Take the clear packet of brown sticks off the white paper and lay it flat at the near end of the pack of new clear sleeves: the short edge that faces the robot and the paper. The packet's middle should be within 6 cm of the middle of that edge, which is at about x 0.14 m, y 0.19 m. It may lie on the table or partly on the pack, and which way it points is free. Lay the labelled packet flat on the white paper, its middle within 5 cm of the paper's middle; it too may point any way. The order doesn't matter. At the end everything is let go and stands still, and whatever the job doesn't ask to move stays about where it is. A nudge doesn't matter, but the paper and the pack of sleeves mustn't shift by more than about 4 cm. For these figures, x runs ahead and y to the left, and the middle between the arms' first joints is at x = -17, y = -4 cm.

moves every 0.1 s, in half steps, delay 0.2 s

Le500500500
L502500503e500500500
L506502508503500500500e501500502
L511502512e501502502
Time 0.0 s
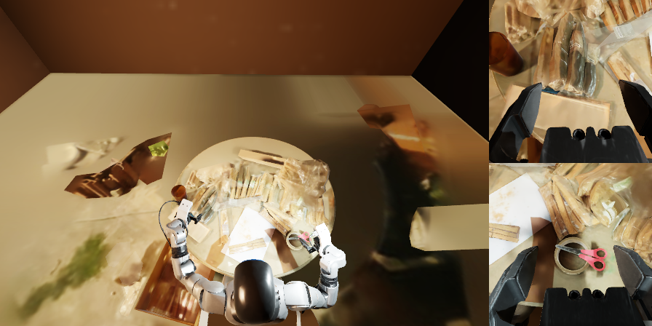C550 R580730331465560572591503542084e586727270 L442734360527561575594500466084e444722291

L519500516507500500500e504502502
L521502520507500500500e504502502
L526500523509500499500e505502504
L529500524509498499500e505502507
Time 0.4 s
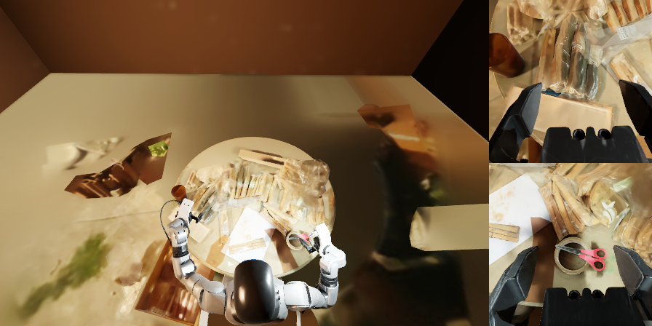C550 R580730331465560572591503542084e586727270 L444735363525559577595502468084e445722291

L533500526508498497500e506502505
L538500527508498497500e507502507
L538502527508496497500e507502507
L540504526508494494500e506504505
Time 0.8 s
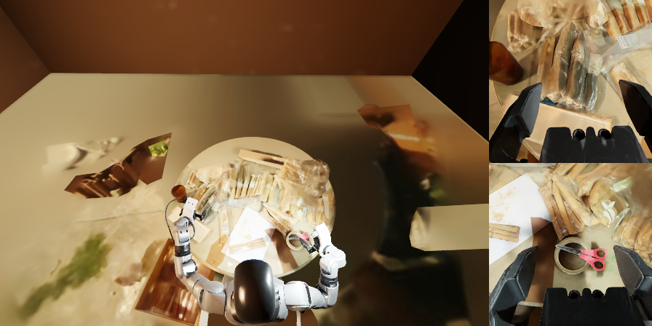C550 R580730331465560572591503542084e586727270 L447736367523556579595503470084e445723291

L544502525508494494500e506504505
L545502522507492493500e507504507
L545504520504492492500e509504509
L547506516503492491500e509504509
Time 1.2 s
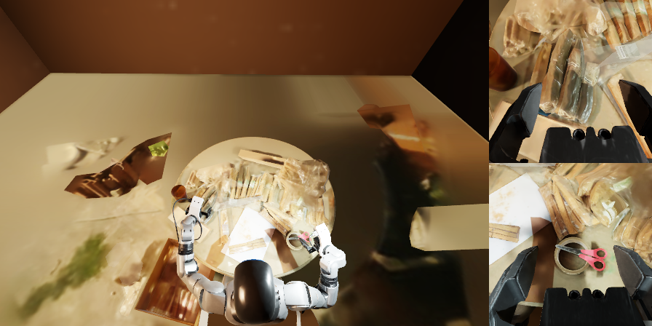C550 R580730331465560572591503542084e586727270 L453738371519554582597503476084e447724292

L546510514500490490500e509504509
L547514508498488490500e509504509
L547516504495488489500e510504508
L545518498493486490500e509504506
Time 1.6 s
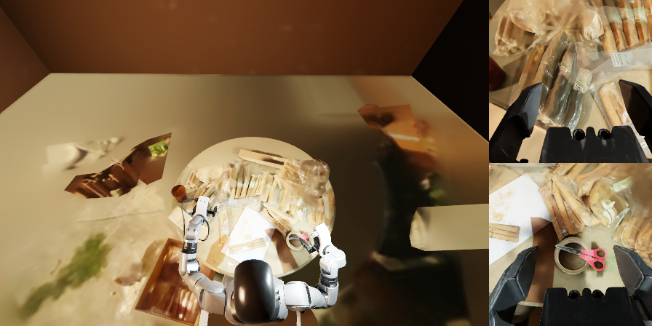C550 R580730331465560572591503542084e586727270 L460741373514554583599500483084e448725293

L544520494490486490500e509504506
L541522489487486492500e507502507
L539524485484486491500e510502508
L537526479483488493500e510502508
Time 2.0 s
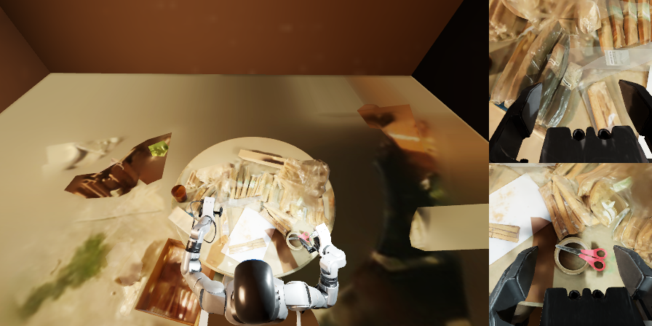C550 R580730331465560572591503542084e586727270 L466746372508559581600496493084e450725294

L534528476481488494500e509504506
L532528473481488497500e509502506
L530526469479490498500e509502506
L529524468480492499500e509502506
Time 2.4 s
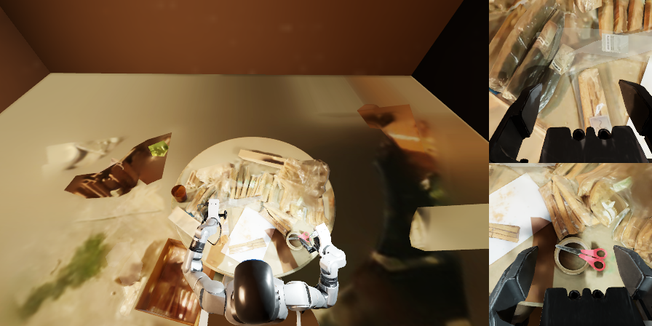C550 R580730331465560572591503542084e586727270 L471753367501569573600495503084e451726295

L526522467478492500500e509502506
L523520470481494501500e506502505
L518518470481494501500e506502505
L517516471484496501500e505502504
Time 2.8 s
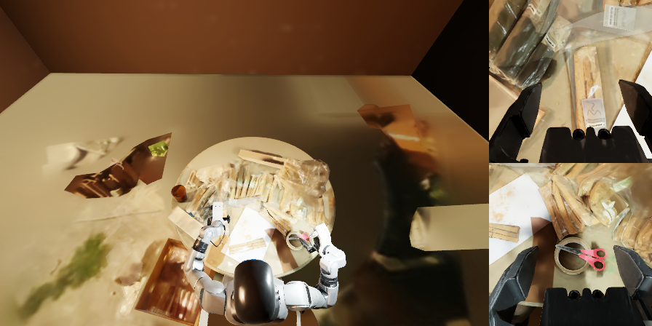C550 R580730331465560572591503542084e586727270 L474757361496577563600498509084e452727296

L516512474486496500500e505502504
L513508481488498501500e505500504
L512504486492498499500e505500504
L510500493e502500503
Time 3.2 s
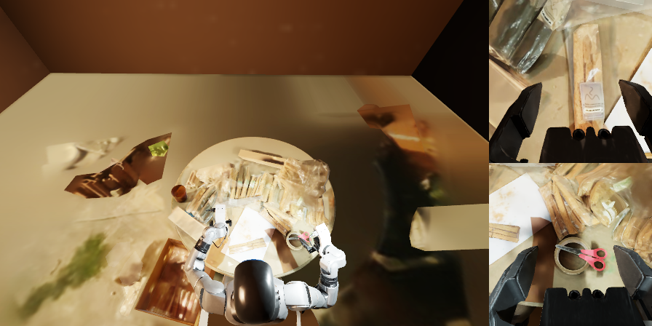C550 R580730331465560572591503542084e586727270 L475760357492582556599502511084e453727296

L508498497e501500502
L507496500
L506496501
L504498499
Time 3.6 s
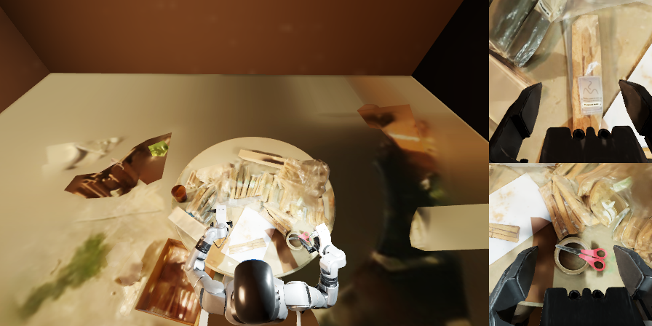C550 R580730331465560572591503542084e586727270 L476760356492583555599502512084e453727296

L504496499
L503498500
hold
hold
